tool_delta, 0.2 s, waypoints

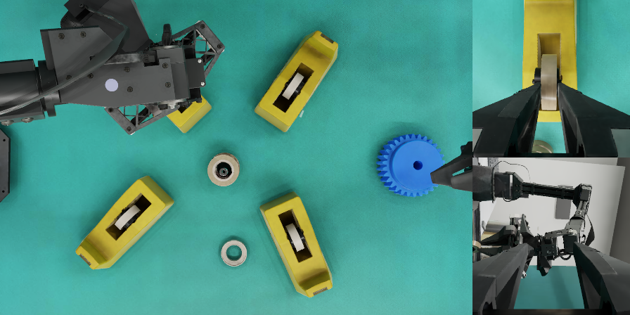R 240 489 -14, -97 -12 -22, 14 -99 -8, 36. L -99 597 117, -19 97 18, 73 2 68, 11. Camera 722, 0 100 2, 100 0 0

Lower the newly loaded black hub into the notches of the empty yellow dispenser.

R500500500500500500501 L502498509500502501489
